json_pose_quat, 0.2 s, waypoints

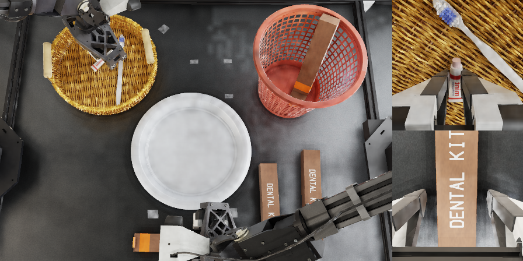R -164 -4 18, 2 37 -93, 100 -2 1, 57. L 253 208 23, -1 0 -100, -71 -71 0, 10. Camera -155 2 803, 28 -1 -96, 0 -100 1
{"right": {"position": [-0.164, -0.004, 0.018], "rotation": [0.127, -0.700, -0.689, -0.137], "gripper": 0.057}, "left": {"position": [0.253, 0.208, 0.023], "rotation": [0.000, 0.924, -0.382, -0.003], "gripper": 0.010}}

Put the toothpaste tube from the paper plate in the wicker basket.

{"right": {"position": [-0.164, -0.004, 0.019], "rotation": [0.127, -0.702, -0.687, -0.137], "gripper": 0.015}, "left": {"position": [0.253, 0.209, 0.023], "rotation": [0.000, 0.924, -0.381, -0.003], "gripper": 0.028}}
